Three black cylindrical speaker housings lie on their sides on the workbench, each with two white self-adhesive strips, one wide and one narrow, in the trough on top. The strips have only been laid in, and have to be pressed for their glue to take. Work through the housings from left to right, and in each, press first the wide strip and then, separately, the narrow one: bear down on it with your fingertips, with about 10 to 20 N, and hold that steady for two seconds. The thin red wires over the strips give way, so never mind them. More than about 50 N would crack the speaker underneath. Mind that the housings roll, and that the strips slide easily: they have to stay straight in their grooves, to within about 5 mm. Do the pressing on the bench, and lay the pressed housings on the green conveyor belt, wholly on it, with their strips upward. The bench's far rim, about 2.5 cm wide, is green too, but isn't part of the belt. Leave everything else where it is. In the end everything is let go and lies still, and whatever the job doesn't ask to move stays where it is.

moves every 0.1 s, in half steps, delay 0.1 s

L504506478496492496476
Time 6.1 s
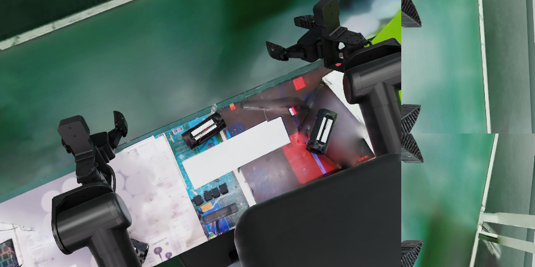C578 R553696367447560560575500566106e607653248 L427695304475559576595501530105e478655181

L509512455490486488476
L518520419483476480479e534496481
L517524394478466476489e549496482
L518526382478464473500
L520526383478464473500
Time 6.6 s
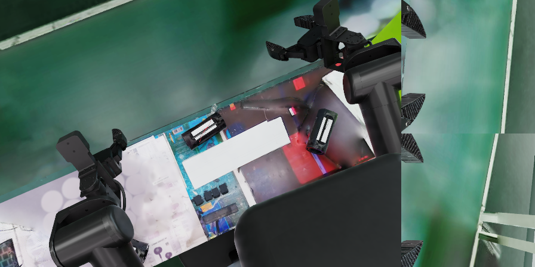C578 R553696367447560560575500566106e607653248 L431700283471575559585492552081e485654178

L517526381477462475500
L512528377475462474500
L514530373474462471500e495486455
L517534368472460471500e501484453
L516536359470458470500
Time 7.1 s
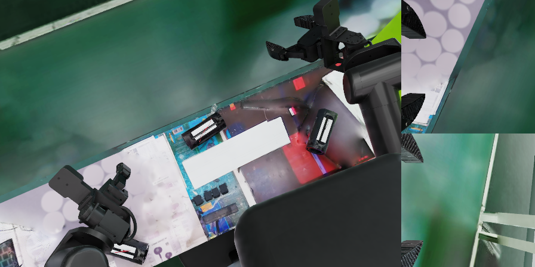C578 R553696367447560560575500566106e607653248 L437706255476591534562487578081e489651171

L519538362472460471500
L521534376476462472500e510476449
L522532379475464474500e498470441
L519528393478470478500
L518524410480474481500
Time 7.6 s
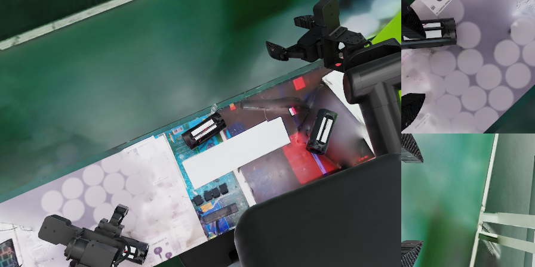C578 R553696367447560560575500566106e607653248 L442714224493599507530495595081e490646160

L511516438487482487500e482474455
L507510459491490491500e472472453
L506506479496498496500
L506504492
hold
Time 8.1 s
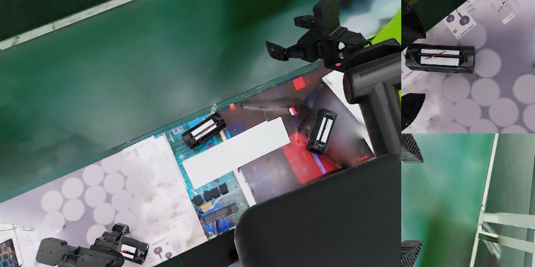C578 R553696367447560560575500566106e607653248 L444716215500600500521500598081e488642152

hold
hold
hold
L495514497500502500460
L491528496500504500460
L486538493498506499460e456488480
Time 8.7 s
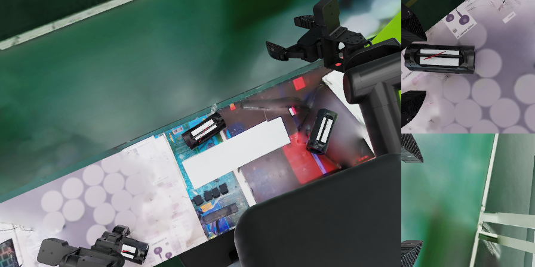C578 R553696367447560560575500566106e607653248 L443719214500600500523500597054e486641152

L485544495500508500460e444482474
L490546488497508501460
L498544490498504499469
L498532499498500499485e470490492
L497520501e466486488
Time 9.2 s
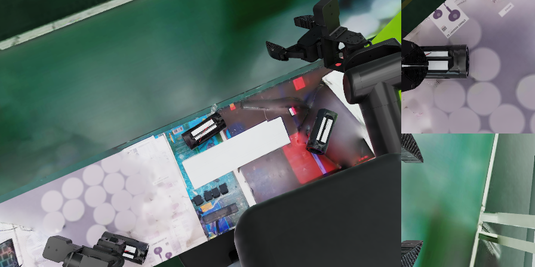C578 R553696367447560560575500566106e607653248 L440729214500600500526500597000e479640149

L503514499
L504510497
L502506496
L501506494e487488487
L502506492e485486486
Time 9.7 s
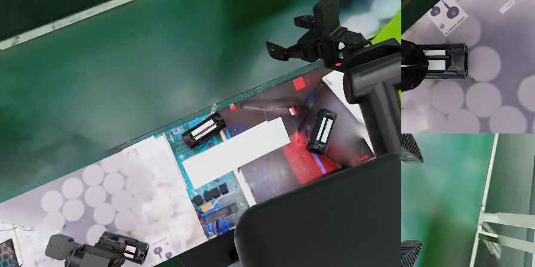C578 R553696367447560560575500566106e607653248 L441731214500600501526499596000e475638148

L502508487
L501508489
L501508489
L501508489
L501508489
L501508489
L501508489
L501508489
L501508489
L500506491
L502504492
L502506492
L502506492
L501506494
L501506494
L502506492
L502506492
L502506492
L502506492
L502506492
L502506492
L502506492
L502506492
L502506492
L502506492
L502506492
L502506492
L502506492
L502506492
L502506492
L502506492
L502506492
L502506492
L502506492
L502506492
L502506492
L502506492
L502506492
L502506492
L502506492
L499498497
L498492504
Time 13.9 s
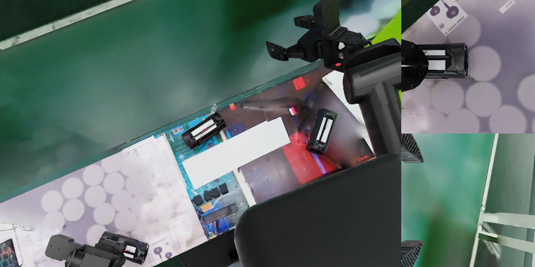C578 R553696367447560560575500566106e607653248 L441731213500600500526500596000e473636146

L495488487
L491486469
L490498466e495474475
L495506479e491484487
L500512491
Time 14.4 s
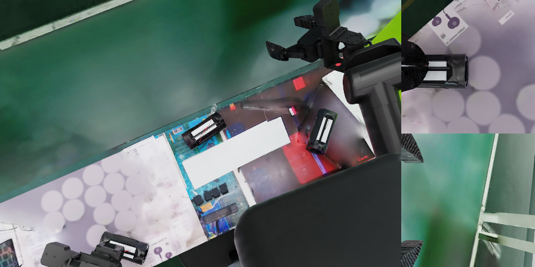C578 R553696367447560560575500566106e607653248 L439729209500600500526500596000e472634144

L502512496
L500508500
L500504500
L500504500
L503504499
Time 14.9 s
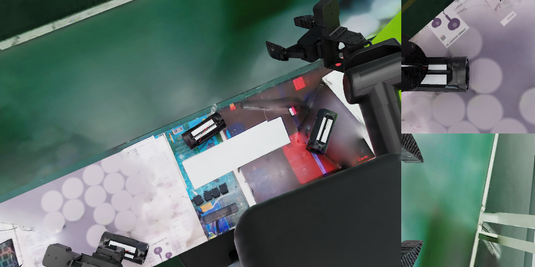C578 R553696367447560560575500566106e607653248 L440731208500600499527501596000e472633143

L503504499
L503504499
L503504499
L502504501
L502504501
L503504499
L503504499
L503504499
L502504501
L502504501
L503504499
L503504499
L503504499
L502504501
L502504501
L503504499
L503504499
L503504499
L502504501
L502504501
L503504499
L503504499
L503504499
L502504501
L502504501
L503504499
L503504499
L503504499
L503504499
L500498500
L498492499
L498490504504500511540
L496490507506500523540
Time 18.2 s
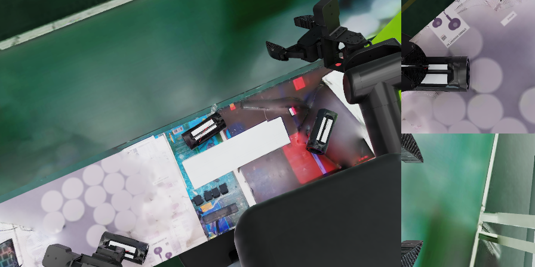C578 R553696367447560560575500566106e607653248 L439730208496600500527501596007e475632142

L506488514511500537540
L508484520514500547540
L519486516513500533540e552464472
L520492510508500520532e510470476
L508498502504500511518
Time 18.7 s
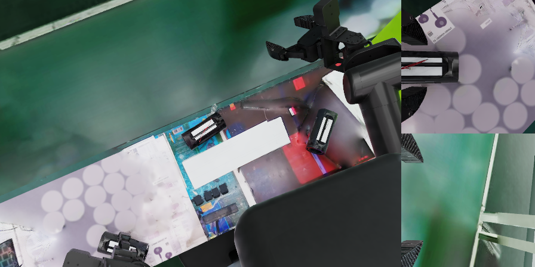C578 R553696367447560560575500566106e607653248 L438727212464593510526500596074e488627138

L513502502502500501507
hold
hold
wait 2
L500522500
L500544500
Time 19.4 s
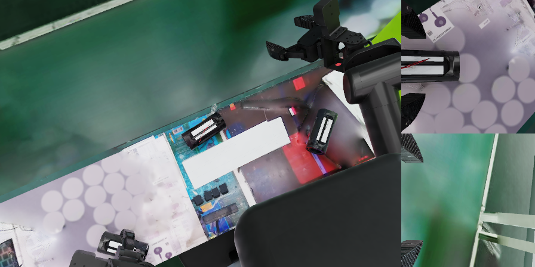C578 R553696367447560560575500566106e607653248 L439728212463592511527500596081e488627137

L501560498e475522514
L500566500e469524518
L500550500
L502532501
L496514503500500500467
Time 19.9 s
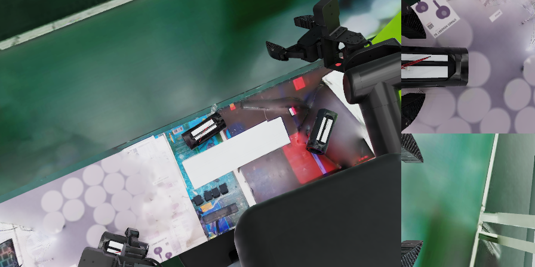C578 R553696367447560560575500566106e607653248 L440741211464593510527500596081e484631140

L499504502498500499467e476500499
L499500502500500500474e477496497
L498500499500502500489
L500500500500500500489
L498500499500500500489
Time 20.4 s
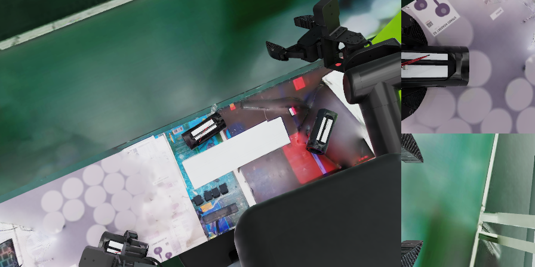C578 R553696367447560560575500566106e607653248 L440742212464593510527500596059e482630140

hold
L497476501
L497450501
L483426534499508502490
L474416565499514502490
L458442607503520504490
